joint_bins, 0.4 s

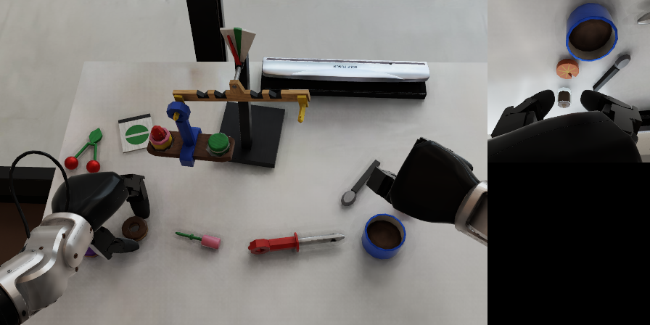R joints -38 -73 62 12 -61 -9 -36, 324 -226 65, 47 -15 -87, 29 96 0, 31, tips -14 58 126, -14 97 123, -48 37 56. L joints -31 57 -56 -4 4 27 8, 300 141 14, -13 -49 -86, 97 -26 0, 32, tips 23 65 122, 27 106 128, 51 42 48. Camera -3 -26 708, 50 2 -87, -2 -100 -4

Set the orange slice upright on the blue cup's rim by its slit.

128 128 128 128 128 128 128 96 128 128 128 128 128 128 128 128 128 129 128 128 127 128 128 128 72 128 128 128 128 128 128 128 128 128
